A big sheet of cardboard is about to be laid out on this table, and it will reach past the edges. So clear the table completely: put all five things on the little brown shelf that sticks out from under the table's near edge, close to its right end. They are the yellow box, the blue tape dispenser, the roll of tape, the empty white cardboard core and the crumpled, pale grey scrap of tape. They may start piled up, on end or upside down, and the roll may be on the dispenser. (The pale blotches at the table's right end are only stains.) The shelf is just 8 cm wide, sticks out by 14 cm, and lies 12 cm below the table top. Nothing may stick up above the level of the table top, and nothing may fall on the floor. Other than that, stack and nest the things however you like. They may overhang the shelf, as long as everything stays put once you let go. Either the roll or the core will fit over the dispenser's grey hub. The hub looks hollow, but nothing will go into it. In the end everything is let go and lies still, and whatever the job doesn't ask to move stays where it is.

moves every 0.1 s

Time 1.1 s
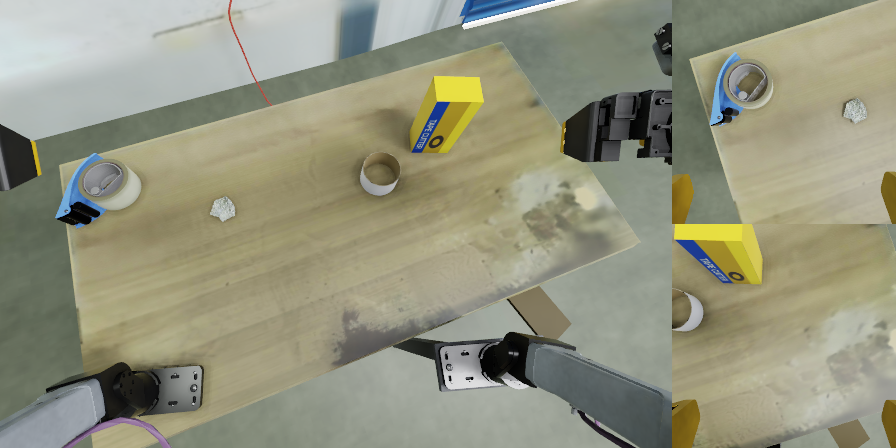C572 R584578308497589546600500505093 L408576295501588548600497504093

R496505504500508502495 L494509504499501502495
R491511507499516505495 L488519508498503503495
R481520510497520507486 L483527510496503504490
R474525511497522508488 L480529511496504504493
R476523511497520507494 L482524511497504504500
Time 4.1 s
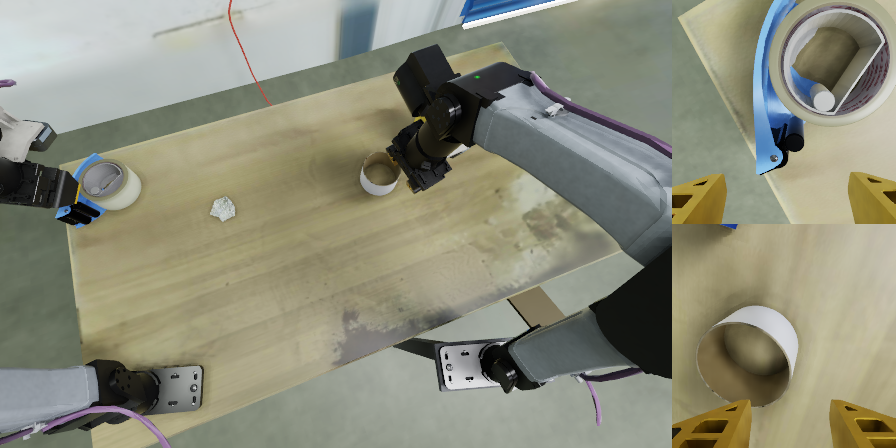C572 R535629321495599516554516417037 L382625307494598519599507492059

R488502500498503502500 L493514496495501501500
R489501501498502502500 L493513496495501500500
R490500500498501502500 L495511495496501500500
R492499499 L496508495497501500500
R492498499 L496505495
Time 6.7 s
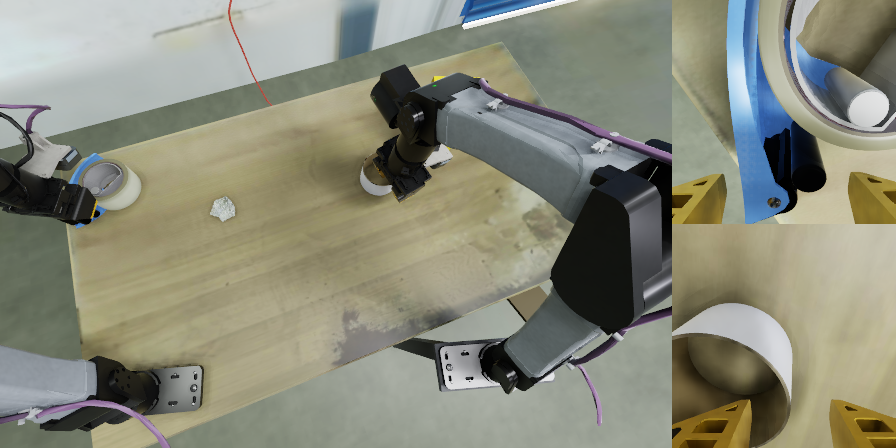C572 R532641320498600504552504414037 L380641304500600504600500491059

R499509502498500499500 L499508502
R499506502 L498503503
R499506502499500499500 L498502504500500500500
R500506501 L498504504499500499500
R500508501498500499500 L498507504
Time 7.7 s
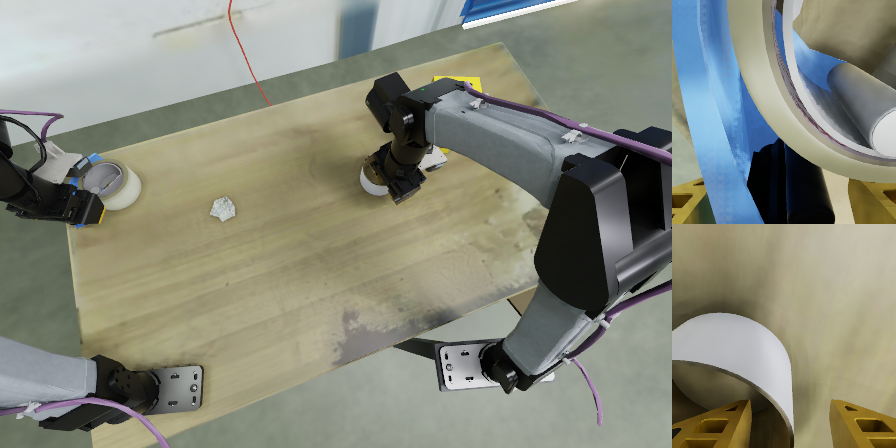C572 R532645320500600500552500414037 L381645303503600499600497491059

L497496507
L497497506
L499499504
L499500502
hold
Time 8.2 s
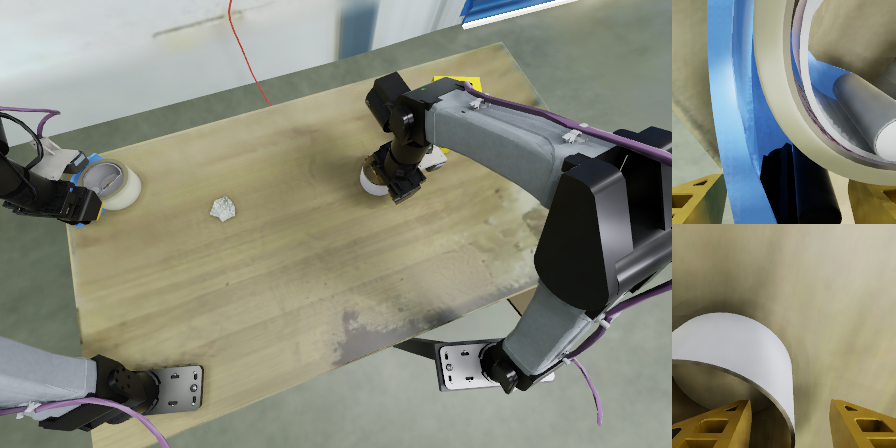C572 R532645320500600500552500414037 L380645304502600501600498491059

hold
hold
R501500499500500500463 L501500499499500499460
R502500498499500499463 L502500497498500499460
R502495497499501499486 L503494496498500499460
R503489496498501499495 L503489495497500499462
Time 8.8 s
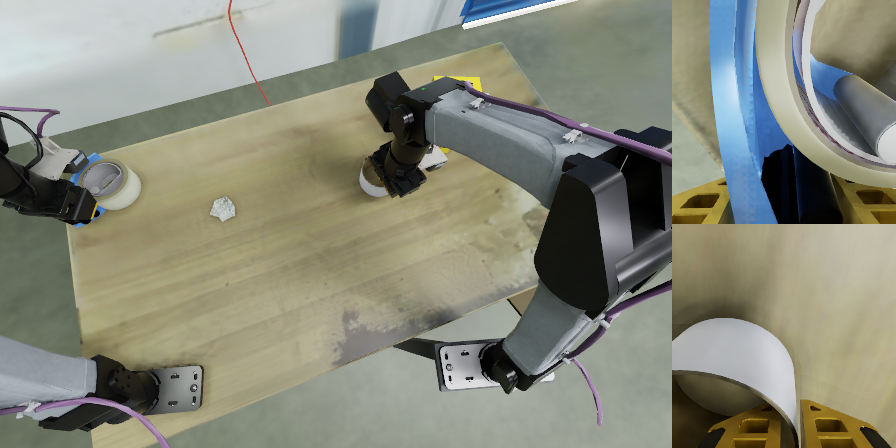C572 R532645320500600500551500414006 L380645305502600501600498491038

R503480497499500499495 L503479496498500499462
R502473499500500500495 L503471496498499499462
R505470498501499501495 L508467497500498500490
R509468496502499501495 L513465496501497500490
R521474487 L528472490
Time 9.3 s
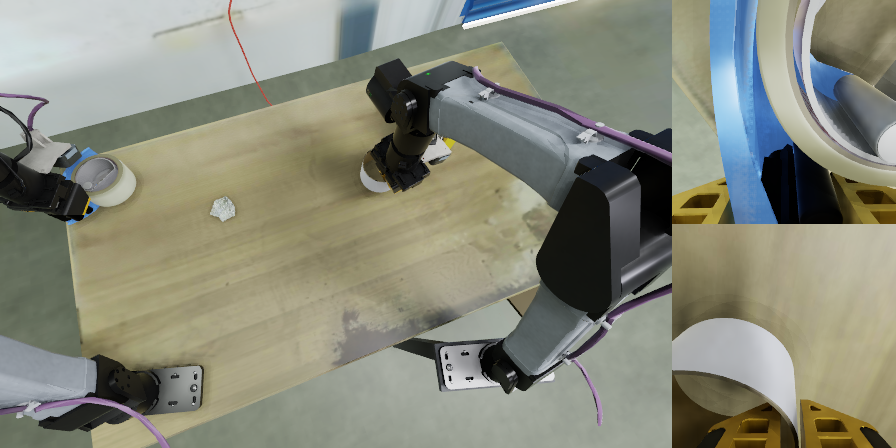C572 R532639320500600499552499415006 L380640305502600499600498492038

R530478480 L539474486502497501490
R539485473 L550476484503498501490
R532492478 L541481484502498500490
R530496480 L538486485502497500490
R530497480 L539489484502496500490
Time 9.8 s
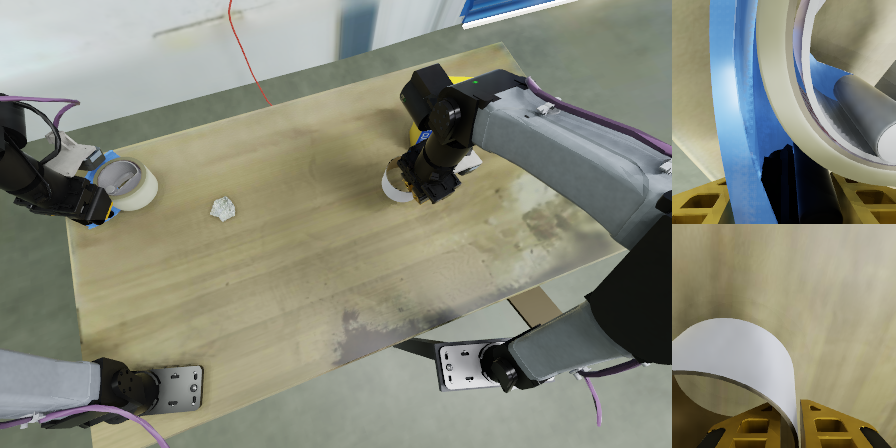C572 R543635312501600499551499414006 L394637301502600498599498490038

R536498475502499500495 L546490480502496500490
R529495484503499501495 L538488487504496500490
R528495485504499501495 L537488489505496500490
R530497483503498501495 L538489488505495500490
R536499476 L544491484505495500490
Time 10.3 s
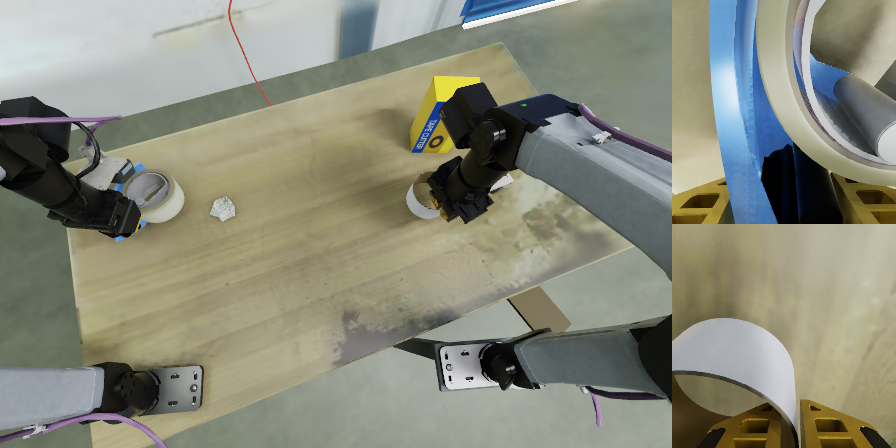C572 R556634303501600498550498414006 L408637295502600496599498490038

R528498482503498500495 L537490488505496500490
R527498481503497500495 L536491489505495500490
R529500479502497500495 L537492489505494499490
R535501474502497500495 L542493484504495499490
R529500480502498500495 L535492487504496499490
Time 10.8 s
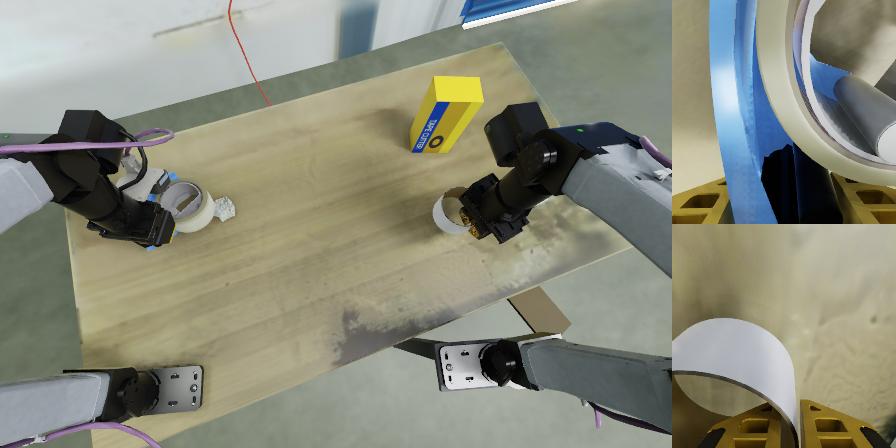C572 R568634296500600499549499413006 L424637291501600496599499488038

R527499480502496500495 L535492487505495499490
R529500477501496499495 L537493486504494498490
R534502471500496499495 L543494483504495498490
R528501475500497499495 L535493486504496498490
R527501474500495499495 L534493486504495498490
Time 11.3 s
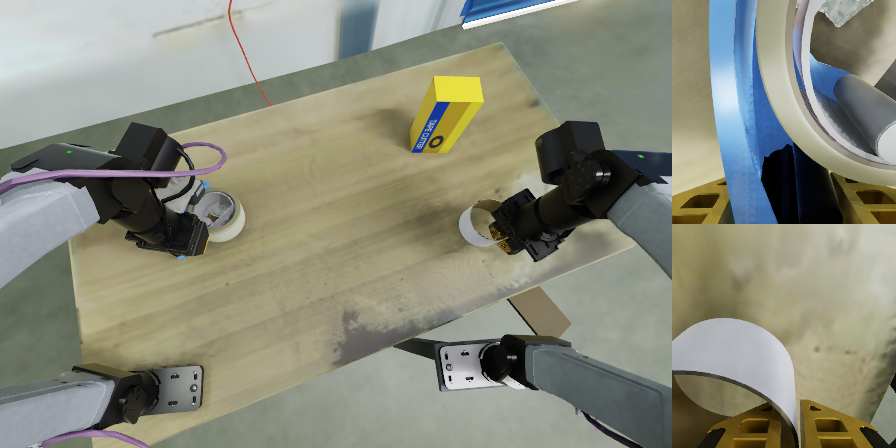C572 R579633290500600501549501413006 L438637287500600497599499486038

R529502472499495499495 L536493485504494498490
R534503468499496499495 L542494483504495498490
R526503473499496499495 L534494485504496497490
R524503473499494499495 L532494486504494497490
R526503472499494499495 L534495486503494497490
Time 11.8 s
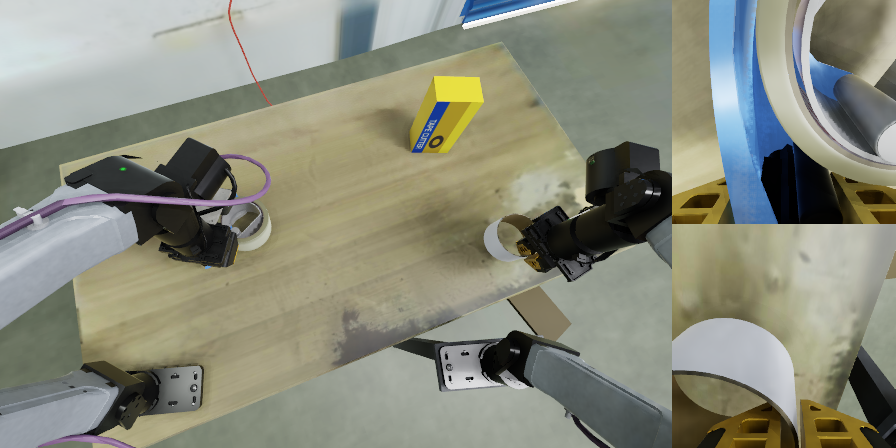C572 R591633282500600501549501413006 L451637282500600497599499486038

R532503469499496499495 L541495484503495497490
R524503474499496499495 L534495487503496497490
R523503475499494499495 L534495490503495497490
R525503473499494499495 L538496491503495498490
R531503469499496499495 L545495490502496497490
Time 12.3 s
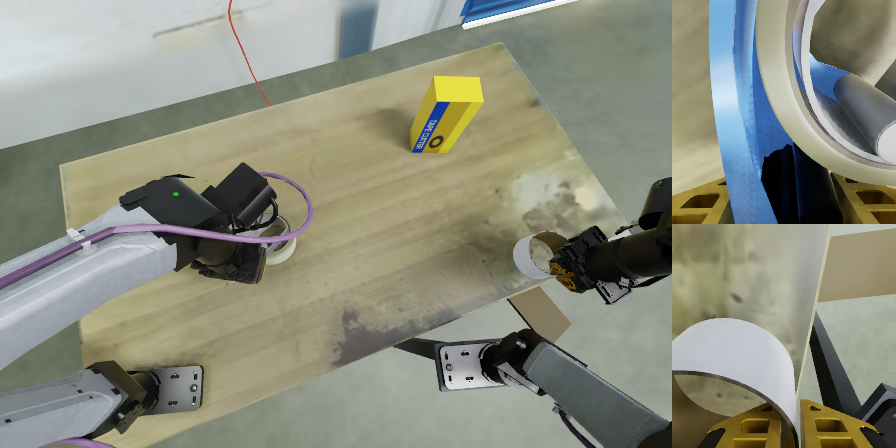C572 R604632274501600501547501412006 L464637276500600497599500484038

R522503475499496499495 L538494493503497497490
R522503477500495498495 L536493494503495497490
R526503478500495498495 L538494492502495497490
R534503474500497497496 L543495489502496498490
R528503482500497497495 L536494489502497498490
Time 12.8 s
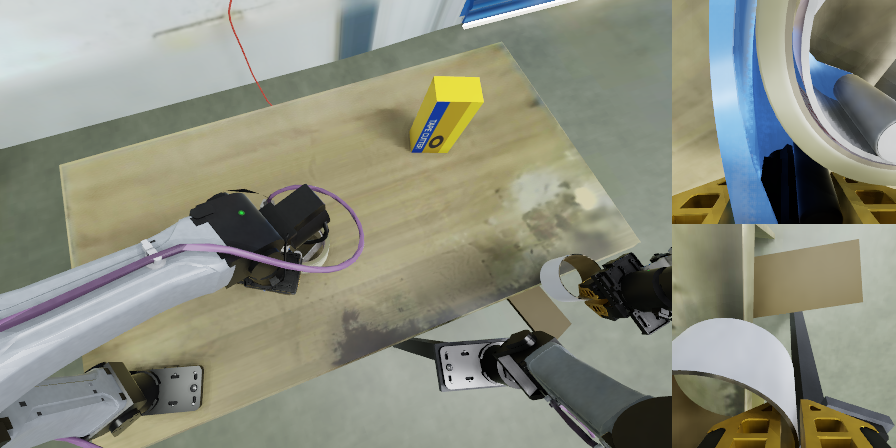C572 R614633263499600500544500410006 L479638272500600498598499482038

R531506487502496495495 L534494489502497498490
R538507488503498493495 L535493489501496498490
R546510485503501492496 L541494487501497498490
R540508489503500491496 L533494486501497499490
R531515493502498492495 L531494485500497499490
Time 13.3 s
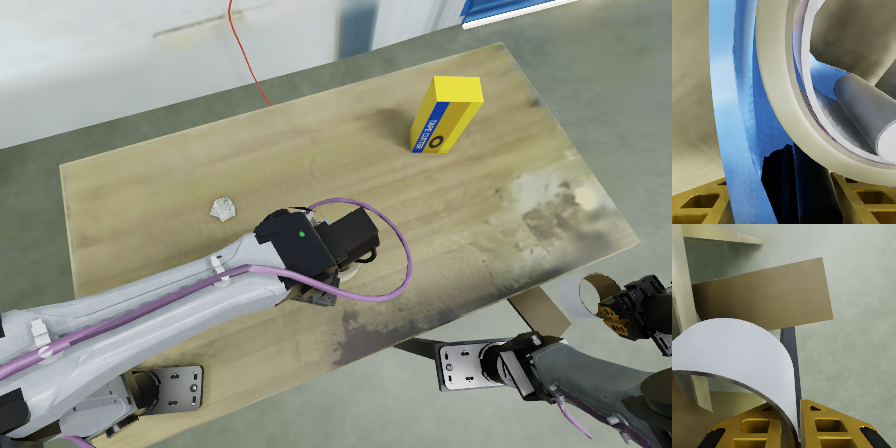C572 R624638257500600500541500409006 L494639268502600499598498480038

R522520496501498494496 L528493487500497499490
R516526495500499496496 L529493488
R510528493 L526493486
R507524493 L520493487499498500490
R507516495500500497496 L510493489
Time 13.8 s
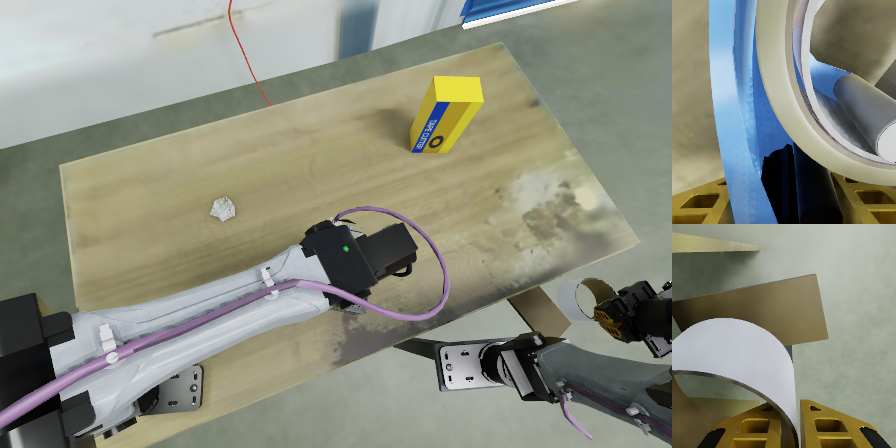C572 R628645256501600501541500409006 L505639266503600500598497480038

R505513496500500497495 L507493490
R503513496 L507493490
R500514495 L509493490499499501490
R498514495500500499495 L510493490
R499514495 L509493490
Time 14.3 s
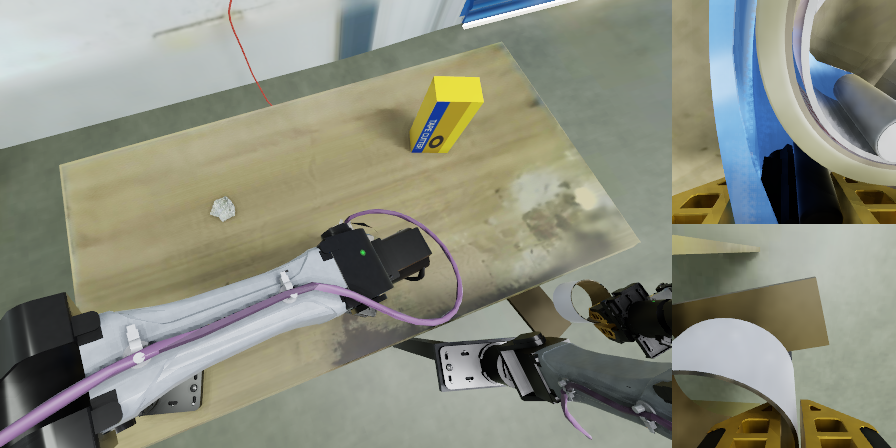C572 R628649255501600501541500409006 L508639265503600500598497479038

R499514495499500500496 L508492490
R499513495 L507493490500498500490
R499510496 L504493491
R499508496 L501493492
R499506496 L500493494
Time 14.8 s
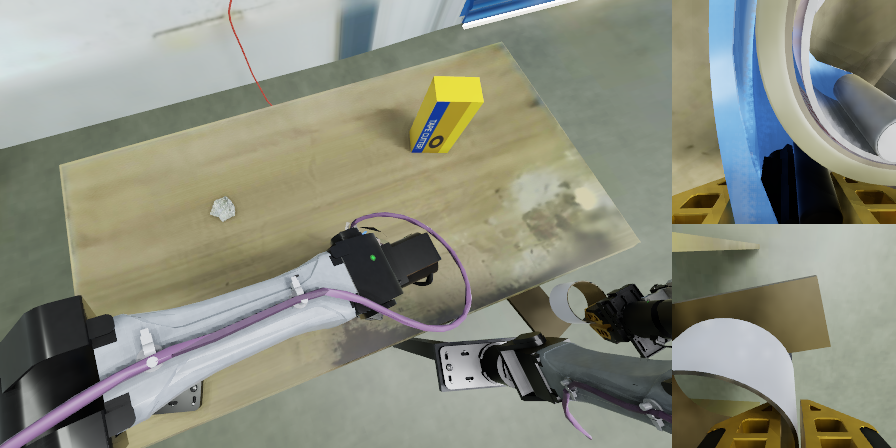C572 R628651255500600500541500409006 L510639264503600500598497479038

R499506496 L500493494
R499506496 L500493494
R499506496 L500493494
R499504496 L500493495
R501502498 L500493497
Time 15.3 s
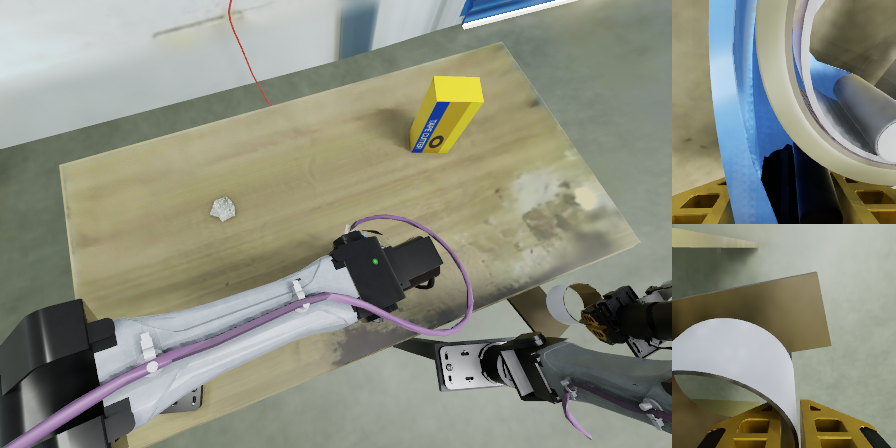C572 R627652254500600500541500409006 L510639263502600499598498480038

R502500499 L500494499
L500495500
L500496500
L500496500
L501496500
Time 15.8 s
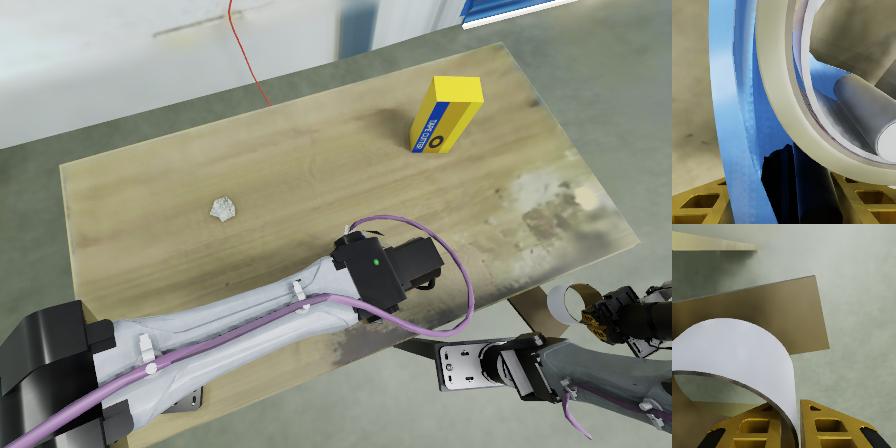C572 R628652254501600500541500409006 L510638263501600499598498481038

L501496500
L501496500
L501496500
L501496500
L501496501
L501496501
L500497501
L500497500
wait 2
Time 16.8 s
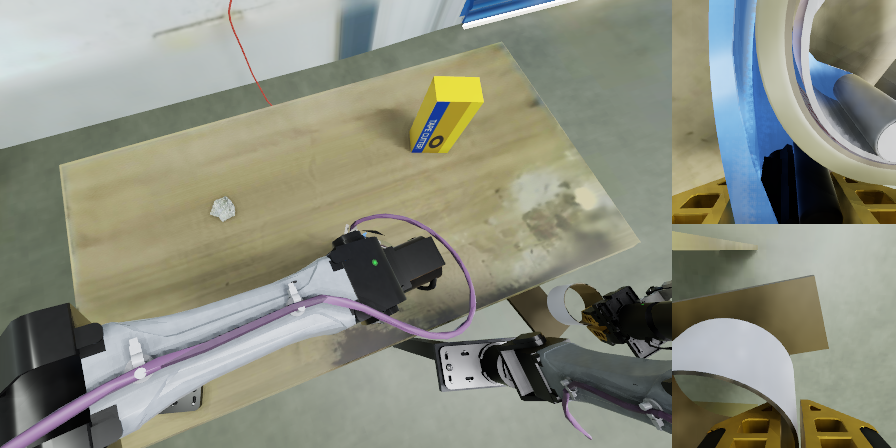C572 R628652254501600500541500409006 L511637263503600500598497481038

L499502500
L499502500
L499502500
L499502500
L499502500
L499502500
hold
R503509501501500499496 L500509500
R507518503 L501516501
R508528504 L501521501
R508535505 L500526500
